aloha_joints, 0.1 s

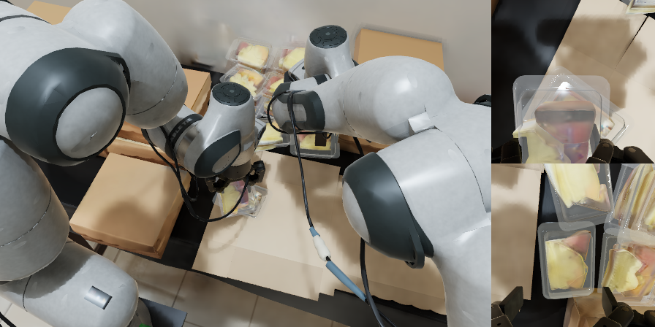R joints 53 33 -25 -107 7 144 -73, 595 -1 113, 18 -7 -98, 97 17 17, 89. L joints -9 6 -12 -155 3 161 -53, 376 165 67, 0 0 -100, 49 -87 0, 64. Camera -98 -5 954, 53 16 -83, 29 -96 0
[-0.155, 0.102, -0.201, -2.710, 0.059, 2.806, -0.933, 0.72, 0.932, 0.581, -0.442, -1.871, 0.119, 2.516, -1.271, 1.00]

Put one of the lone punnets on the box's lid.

[-0.153, -0.040, -0.215, -2.727, -0.020, 2.681, -0.872, 0.27, 0.912, 0.666, -0.419, -1.864, 0.140, 2.643, -1.274, 0.99]
